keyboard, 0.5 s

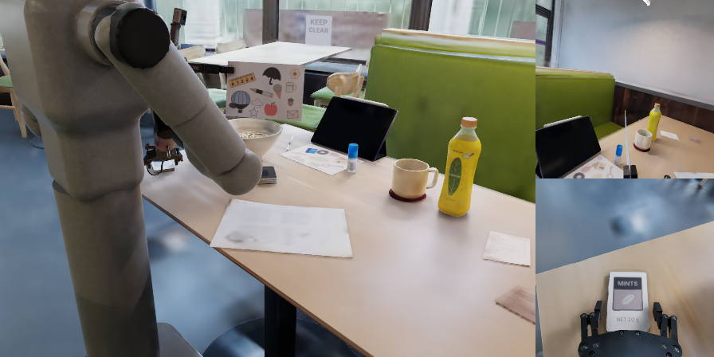R -302 487 1226, -24 69 68, 94 0 33, 70. L -103 238 1299, 98 2 -20, -19 -20 -96, 2. Camera 511, 0 40 92, 100 0 0

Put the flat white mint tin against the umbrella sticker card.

R> f5 w2 x26 L> x2
